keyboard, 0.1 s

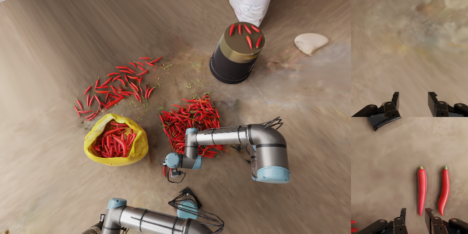R -15 1254 72, 0 100 0, -99 0 -13, 33. L -374 1111 -263, 0 100 0, -4 0 -100, 49. Camera 1328, 0 95 31, 100 0 0

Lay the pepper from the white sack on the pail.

R> a2 f3 s5
